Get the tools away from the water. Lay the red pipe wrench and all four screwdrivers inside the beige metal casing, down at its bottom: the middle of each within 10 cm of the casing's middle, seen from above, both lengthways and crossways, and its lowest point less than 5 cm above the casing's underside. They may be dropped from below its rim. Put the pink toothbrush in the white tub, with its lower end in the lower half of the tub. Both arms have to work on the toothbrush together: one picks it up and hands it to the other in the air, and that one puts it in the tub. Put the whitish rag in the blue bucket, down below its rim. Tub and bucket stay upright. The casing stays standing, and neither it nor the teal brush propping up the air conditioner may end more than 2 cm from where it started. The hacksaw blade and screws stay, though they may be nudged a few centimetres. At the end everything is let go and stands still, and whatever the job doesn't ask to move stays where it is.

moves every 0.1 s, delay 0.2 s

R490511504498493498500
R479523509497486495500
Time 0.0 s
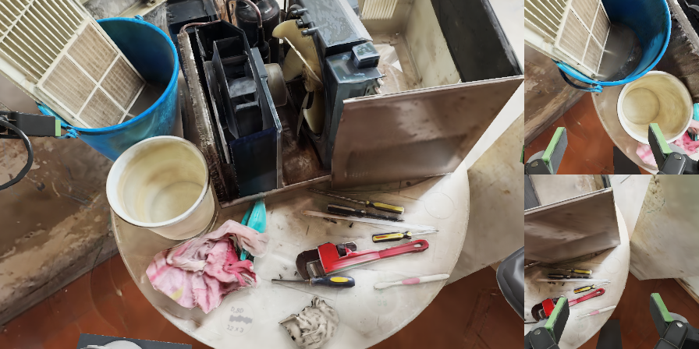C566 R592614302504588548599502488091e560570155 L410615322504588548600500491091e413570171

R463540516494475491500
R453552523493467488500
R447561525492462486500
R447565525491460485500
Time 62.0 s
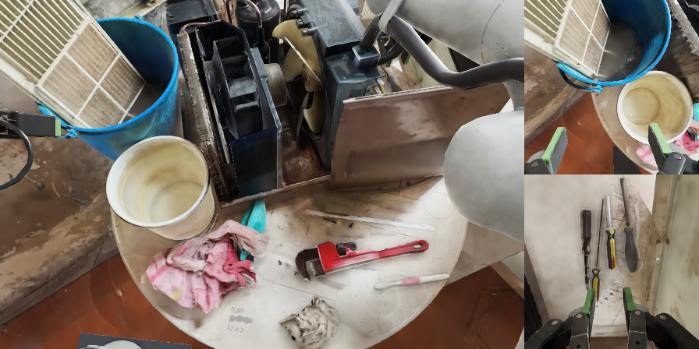C566 R571676396500600500599500515036e567577281 L410615322504588548600500491091e413570171

hold
hold
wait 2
R497483501500501500511
R495467501500502500511
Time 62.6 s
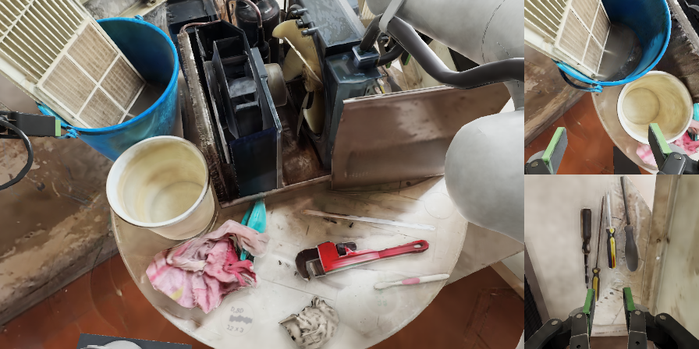C566 R571676396500600499599500515036e567577280 L410615322504588548600500491091e413570171

R491441500500505499525
R488421498499507499517
R487408495500508499525
R488404493502508499515
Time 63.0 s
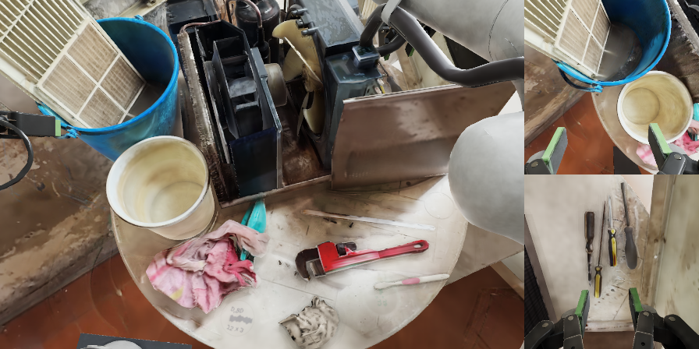C566 R570667397499600501599501514054e567574278 L410615322504588548600500491091e413570171

R492405490504506499510
R495407487505506499500
R497414474506508499500
R496420461506510499500
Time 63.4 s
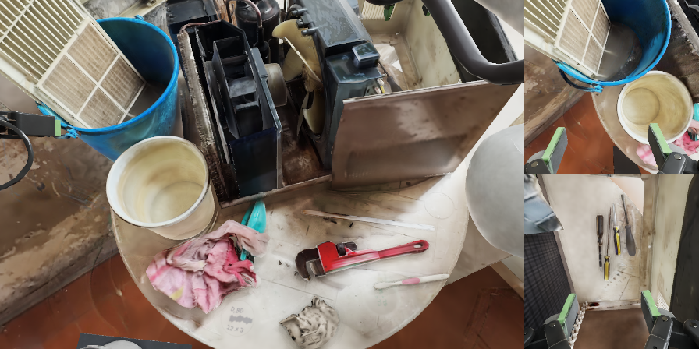C566 R566635396498600507599501510077e566565270 L410615322504588548600500491091e413570171

R493444438503516499500
R491466417499521498500
R490487402496524498500
R491499395495526497500
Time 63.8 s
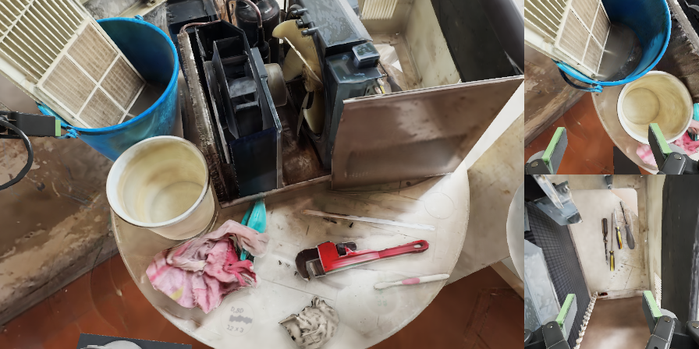C566 R563613385497599513600503499077e566555255 L410615322504588548600500491091e413570171

R493505393496527497500
R493506393497527496500
R493505394498527496500
R493504396498527496500
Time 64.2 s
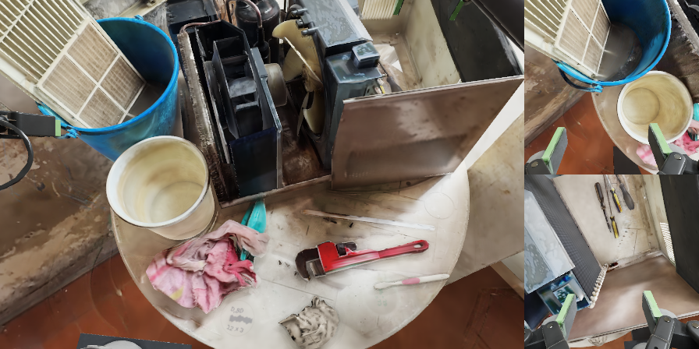C566 R559611360499600508598502478077e566547235 L410615322504588548600500491091e413570171

R493505397498528496500
R493506397497529496500
R492517401497531496500
R490528406497532497500
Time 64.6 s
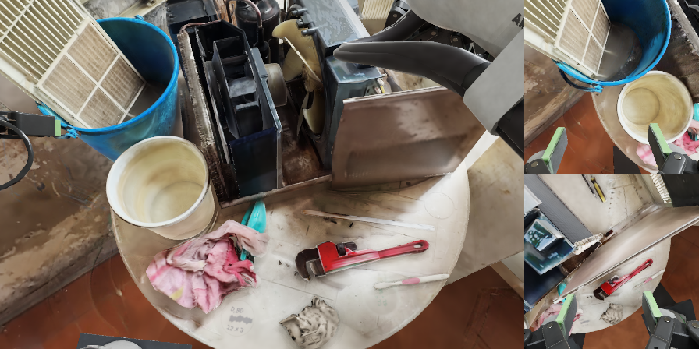C566 R553613328502600503588500452077e567545207 L410615322504588548600500491091e413570171

R488548420497533498500
R486563432496534498500
R487576453497533499500
R487584471498532499500
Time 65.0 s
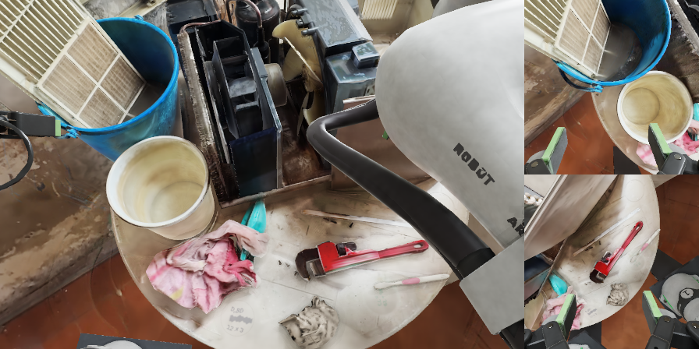C566 R547624302504600498570495428077e567548189 L410615322504588548600500491091e413570171

R487588483498530499500
R486589489497529499500
R486587493497526499500
R486585496497523500500
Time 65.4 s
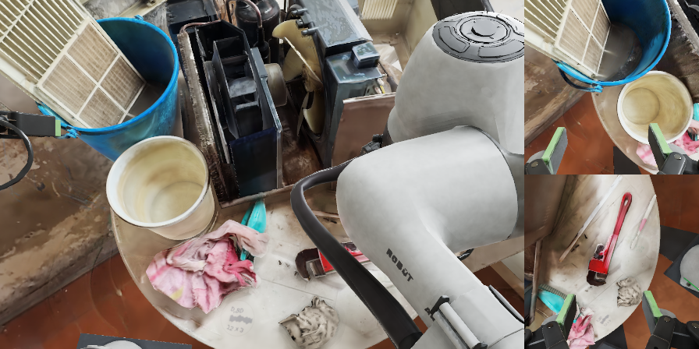C566 R543650293504600494547493412077e565549186 L410615322504588548600500491091e413570171

R487582499497519500500
R488579500496515500500
R489576502496511500500
R490574504497509501500
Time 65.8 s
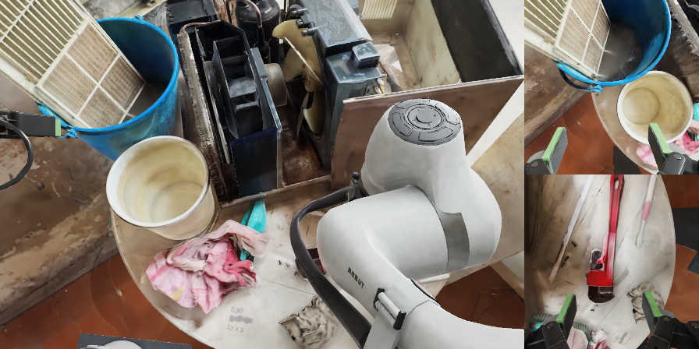C566 R541675290504600493530492405077e561546198 L410615322504588548600500491091e413570171

R490563505497506501500
R492553506497504501500
R493534507497503500500
R494519508
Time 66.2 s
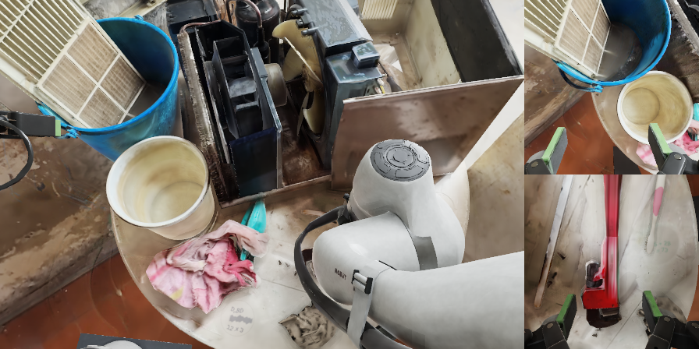C566 R540694289502600491524491403077e559544216 L410615322504588548600500491091e413570171

R493508509
R493501511
R494499510
R495500508
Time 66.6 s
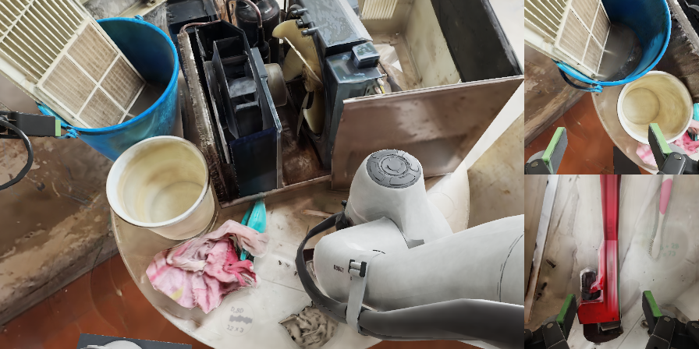C566 R539699289502599490523490403077e559545225 L410615322504588548600500491091e413570171

R497501504
R499502501
hold
R501500498
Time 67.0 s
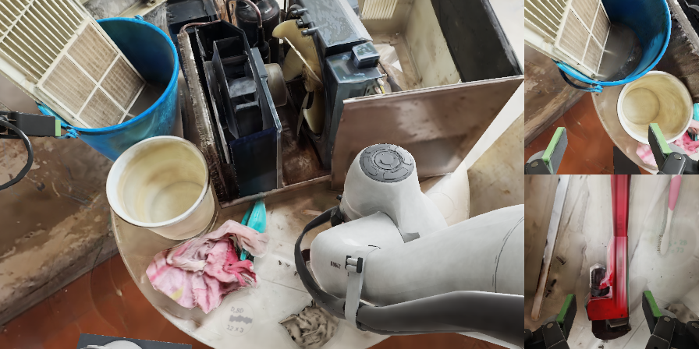C566 R538699292502600491522490403077e559545227 L410615322504588548600500491091e413570171

R501499498
R501498499
R501498499
R501498499
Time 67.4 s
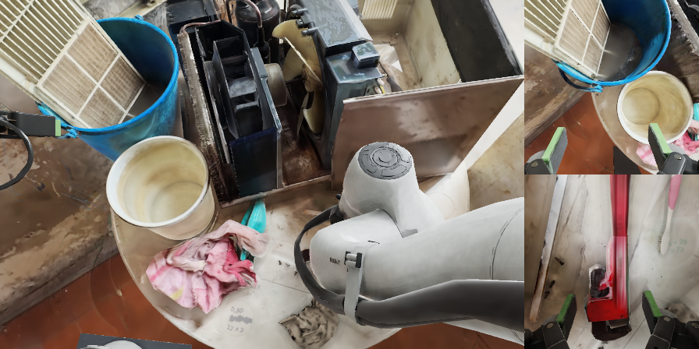C566 R538700292502599489522489403077e559545228 L410615322504588548600500491091e413570171

R501498499
hold
hold
hold
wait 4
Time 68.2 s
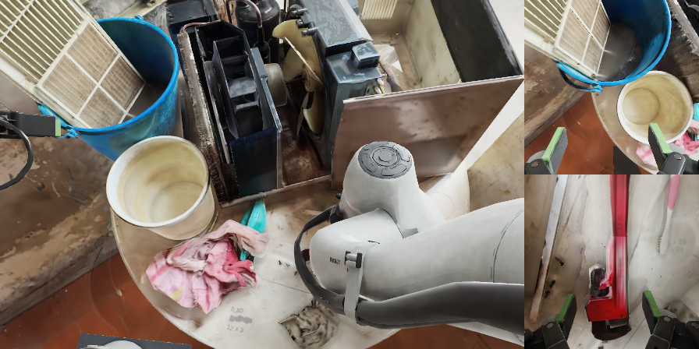C566 R538699292502599489522489403077e559545228 L410615322504588548600500491091e413570171

hold
R500501498
hold
hold
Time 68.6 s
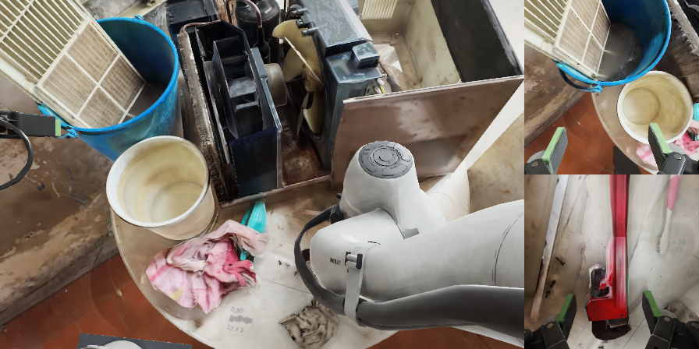C566 R538699291502599489522489403077e559545227 L410615322504588548600500491091e413570171

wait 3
R498509499
R498518498
R498524498
R497529498
R497529499
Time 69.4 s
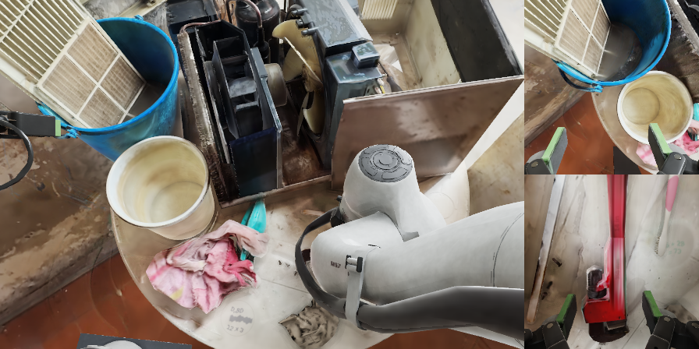C566 R538701290503599490523489403077e559546229 L410615322504588548600500491091e413570171

R498528500
R499526502
R500525503
R500519504
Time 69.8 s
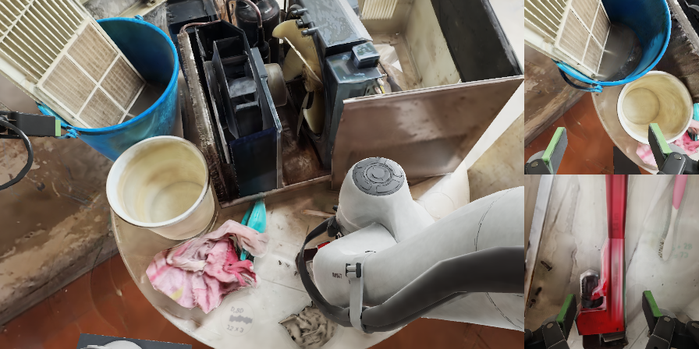C566 R538707289503599490524489404077e560547236 L410615322504588548600500491091e413570171

R499514504
R499510505500501501460
R499507506500501501460
R499507505500501500460
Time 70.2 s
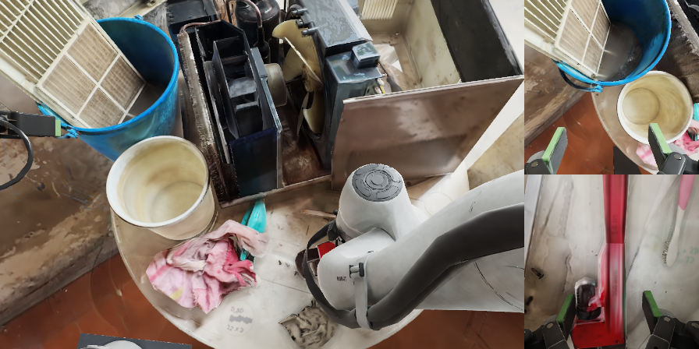C566 R538710289503599490524490404074e560548240 L410615322504588548600500491091e413570171

R501508500499501500460
R501509498498501500460
R501509498498501501460
R501509498498501501460
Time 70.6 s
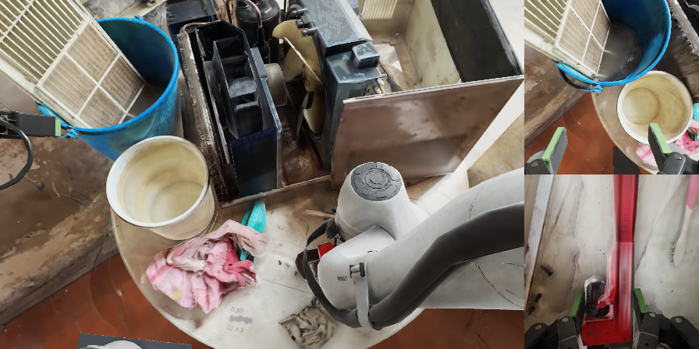C566 R537709290503600492524491403058e560548240 L410615322504588548600500491091e413570171

R501509498
R501509498
R501509498
R501509498
R501500498
R501491498
R501478498
R501465498
R501450502
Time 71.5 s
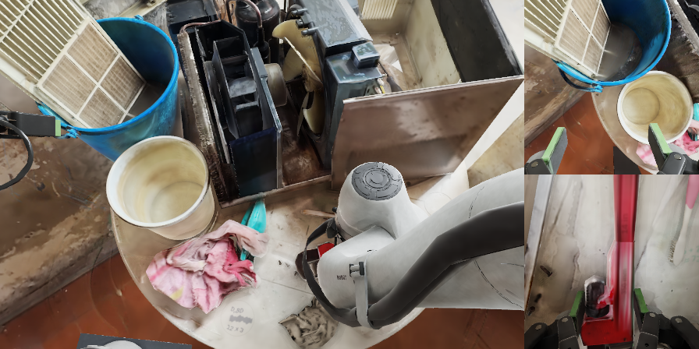C566 R538709289502599490523490403058e560548238 L410615322504588548600500491091e413570171

R500436508503499500490
R500443510504499500490
R498455510505498500490
R496469507505498500490
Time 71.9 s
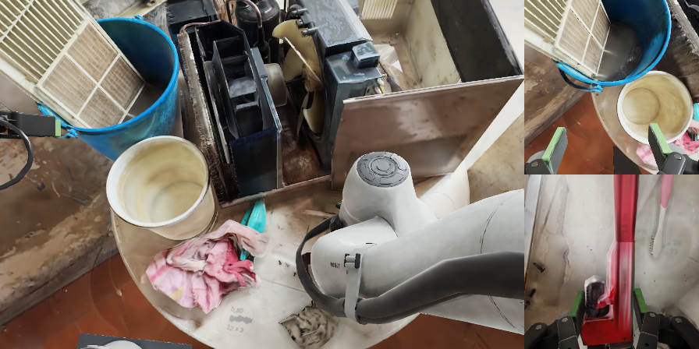C566 R539701288503599486521486403058e559546230 L410615322504588548600500491091e413570171

R496480504503498501490
R496484503502499501490
R496485504
R496485506503499501490
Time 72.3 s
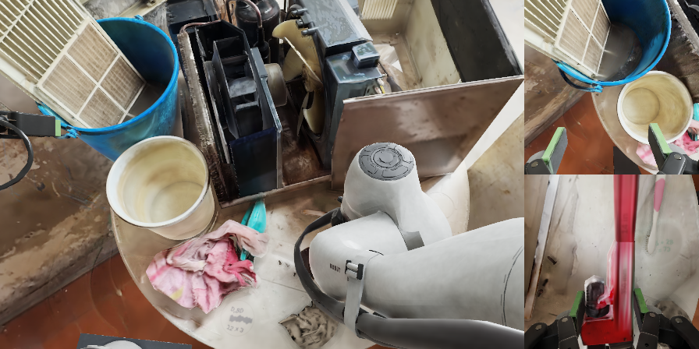C566 R539697288504599487522487403058e559545222 L410615322504588548600500491091e413570171

R497487506503499501490
R498491505
R499495502
hold
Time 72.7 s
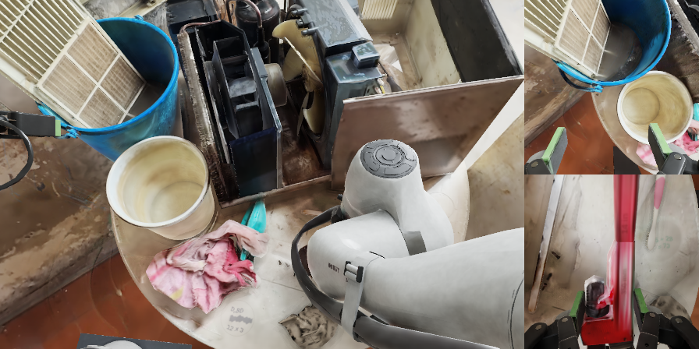C566 R538693290503599490523489403058e559544219 L410615322504588548600500491091e413570171

R501503499
R501504499
R500504500
R500503501
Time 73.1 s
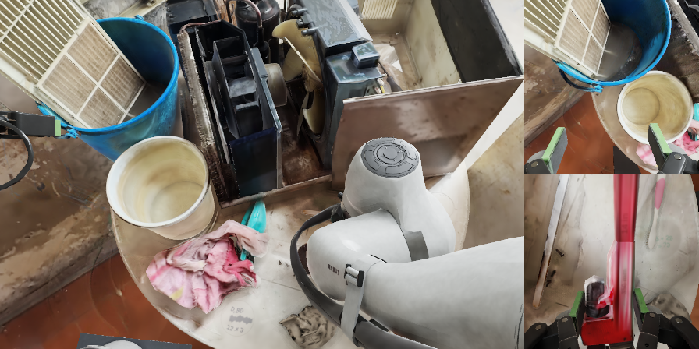C566 R538692290503599490523490403058e559544217 L410615322504588548600500491091e413570171

R499502502
R499502502
R502488502500499501490
R505473503500497501490
R511450503500495501490
R515429504501493500490
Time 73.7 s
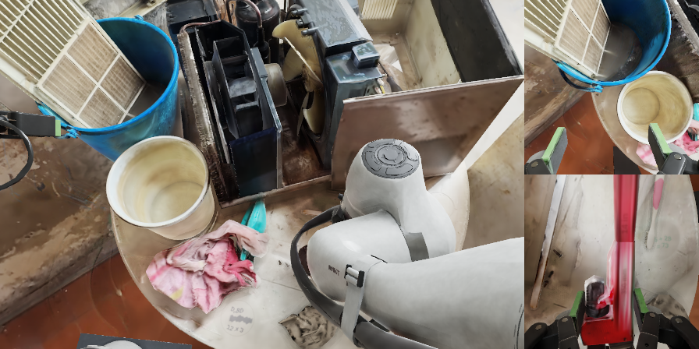C566 R538692289502599489524489404058e559544214 L410615322504588548600500491091e413570171

R518412504502492500490
R519402502503491501490
R521398500503490501490
R522398500503490500490
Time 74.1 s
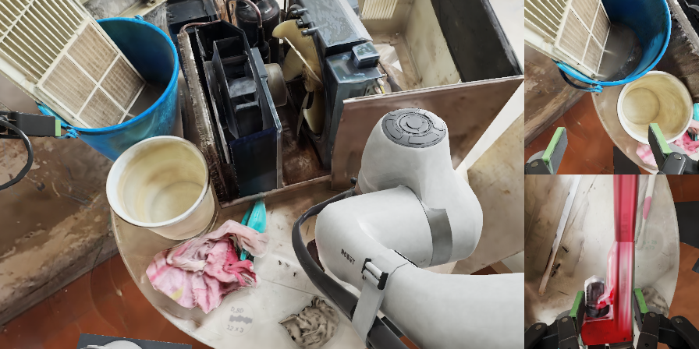C566 R542673291502599488531488406058e560546199 L410615322504588548600500491091e413570171

R524400500503490499490
R526402502502490498490
R528403504502490498490
R529403506501490498490
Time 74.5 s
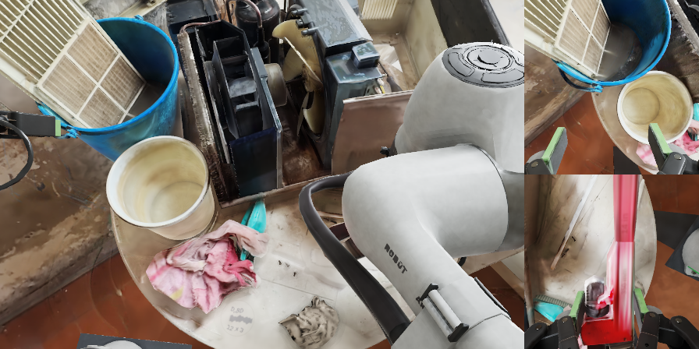C566 R547645290501600491542491409058e562551182 L410615322504588548600500491091e413570171

R531405517501488498490
R533407527501486498490
R535419548502482498490
R537430565501478497490
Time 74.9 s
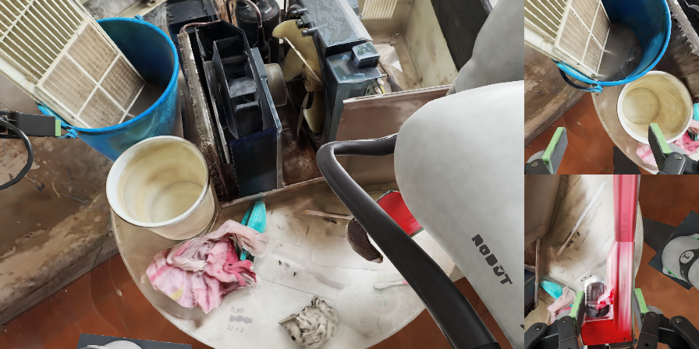C566 R552618290501600494554494416058e564553178 L410615322504588548600500491091e413570171

R536451584501476497490
R535467597500474496490
R531481606500473496490
R528489612502472496490
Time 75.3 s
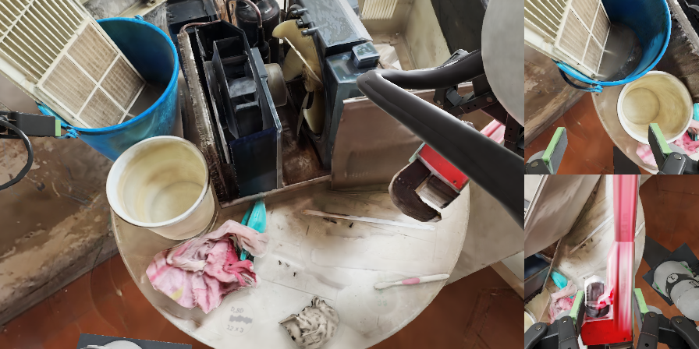C566 R561601306501600499573499432058e566549189 L410615322504588548600500491091e413570171

R522494614503472497490
R517496614504472497490
R512498613504472496490
R507500612505472496490
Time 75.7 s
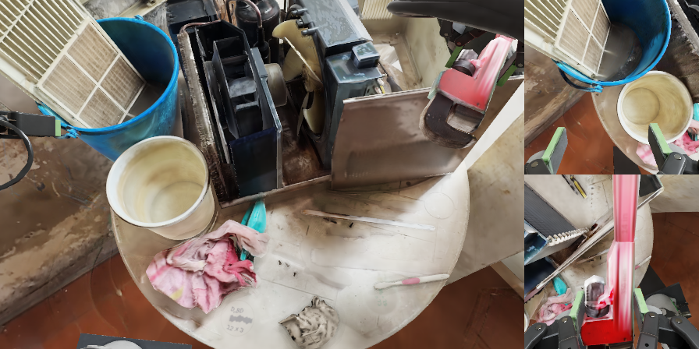C566 R566600333500600502590501456058e567545213 L410615322504588548600500491091e413570171

R503504612505471497490
R501507612505472497490
R500523603504474498490
R500540594502477499490
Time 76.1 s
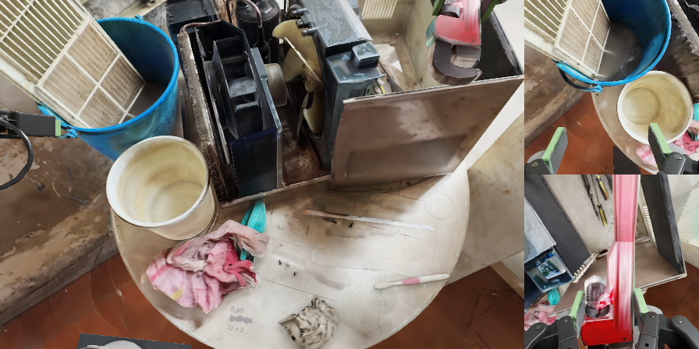C566 R567602360500600506599501485058e567547236 L410615322504588548600500491091e413570171

R501561566500484499490
R504576542498491499490
R505583521496496499490
R506584507496499499490
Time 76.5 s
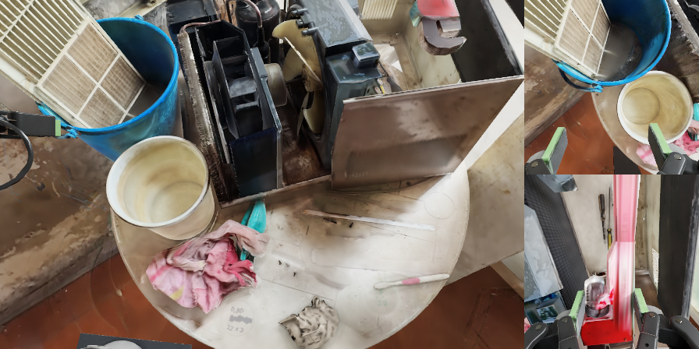C566 R566618380499600505600501505058e567555255 L410615322504588548600500491091e413570171

R506582500497500499490
R506579498
R506576499
R506573500
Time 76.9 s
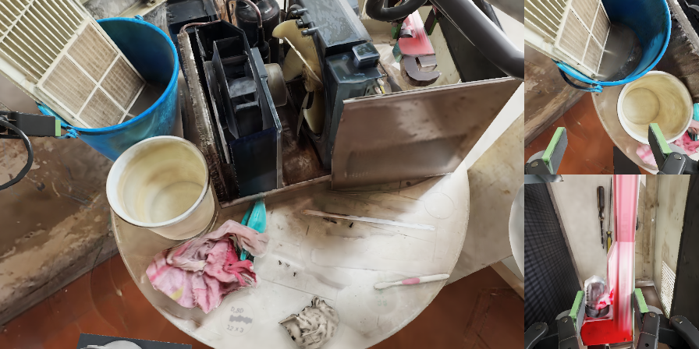C566 R566644381499600499600501507058e566559262 L410615322504588548600500491091e413570171

R506568500
R506563501
R506551502
R506540502
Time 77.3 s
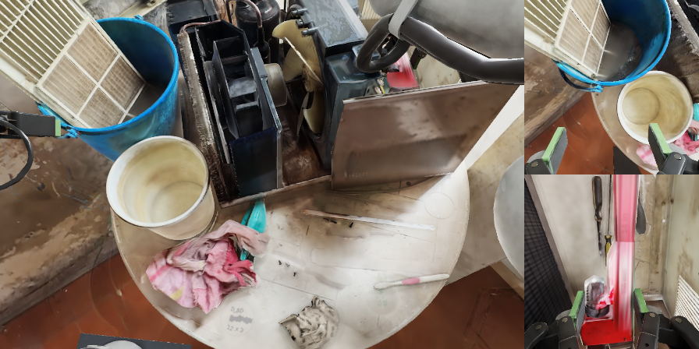C566 R566666380499600499600501507058e566562266 L410615322504588548600500491091e413570171

R506523503
R505510503
R505501503501501499516
R505498502501501499516
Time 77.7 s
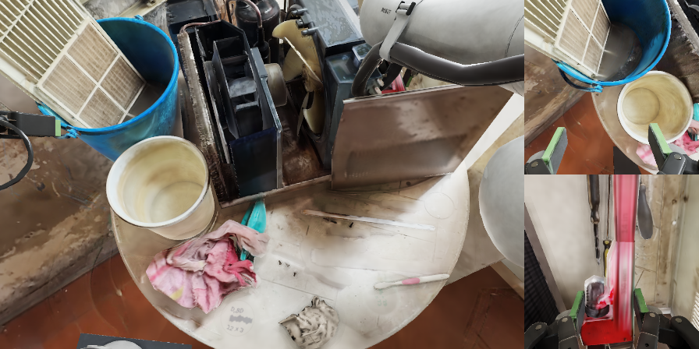C566 R566677380499600499600501507058e566565269 L410615322504588548600500491091e413570171

R505498502501501499516
R505501500500501499509
R504509496
R503515494
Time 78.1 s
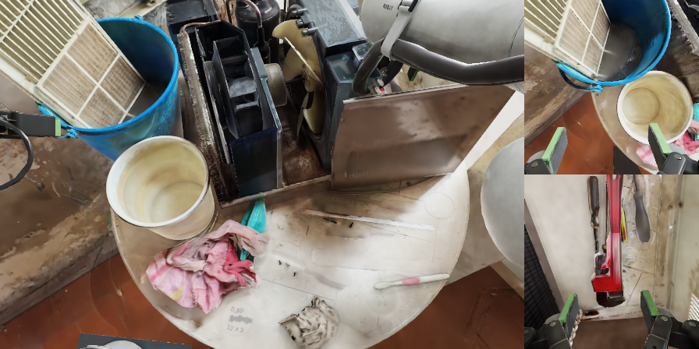C566 R567672382499600502600501507074e566564269 L410615322504588548600500491091e413570171

R501516495
R501513497
R501508500
R501502501
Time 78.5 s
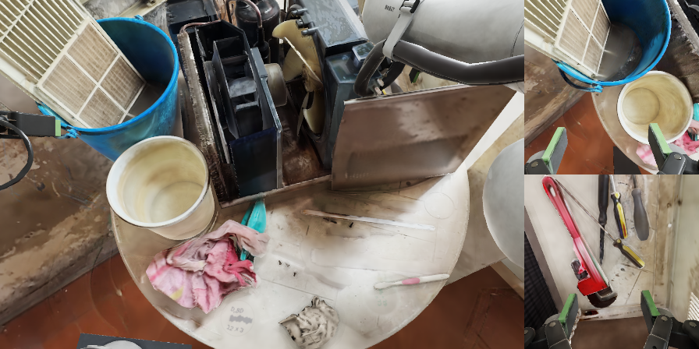C566 R567675380499600499600501506074e567564269 L410615322504588548600500491091e413570171

R500498502
R500497503
R500497503
R500497503
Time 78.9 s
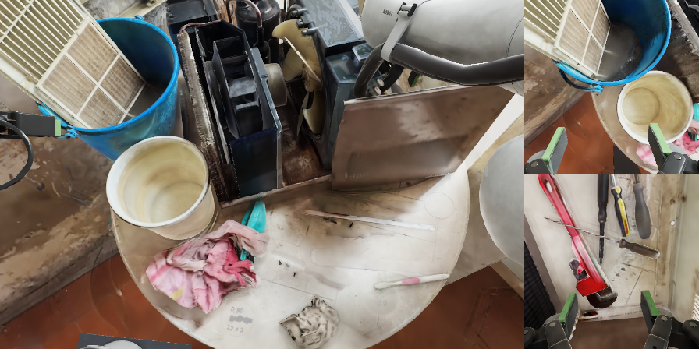C566 R567677380500600499600500506074e567565270 L410615322504588548600500491091e413570171

R500497502
R499498501
hold
hold
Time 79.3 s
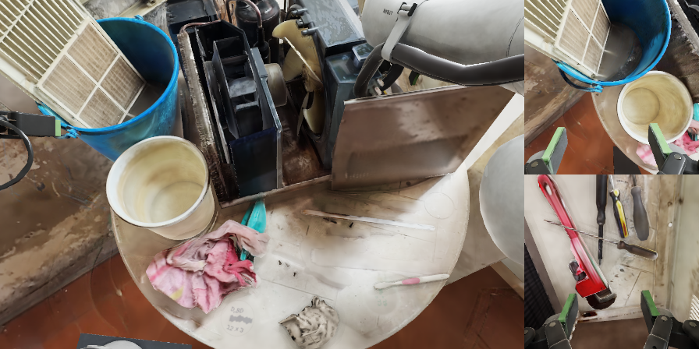C566 R568676381500600500600500506074e567565270 L410615322504588548600500491091e413570171

hold
hold
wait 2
R500483499500500500487
R500467499500500500487
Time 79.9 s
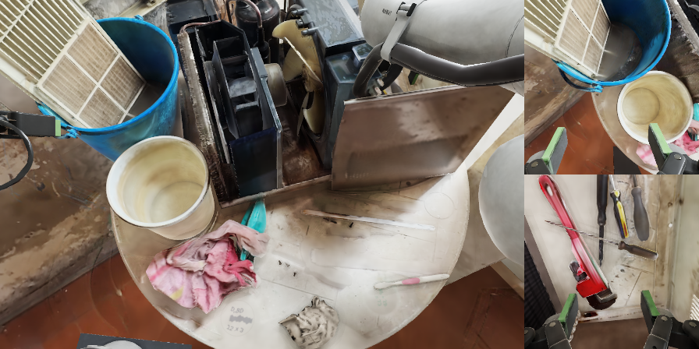C566 R567676381500600500600500506074e566565269 L410615322504588548600500491091e413570171

R500441498500500500469
R500421496499500500479
R500408494501500500467
R499404492502500501478
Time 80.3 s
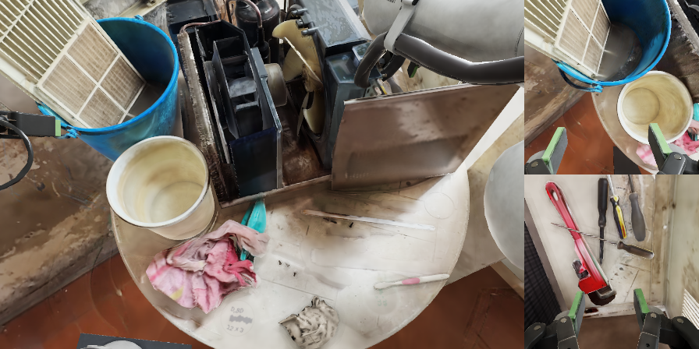C566 R567664382500600501600500506049e567562266 L410615322504588548600500491091e413570171

R500405490504500501485
R500408489506500501495
R499414477506503501500
R499420465506507501500
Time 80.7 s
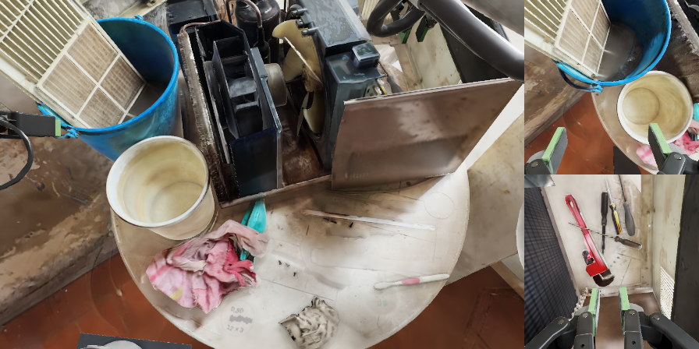C566 R567634381500600507600499506023e567556256 L410615322504588548600500491091e413570171

R498440441502513500500
R496459421500519500500
R495479404497522499500
R494490395495524499500
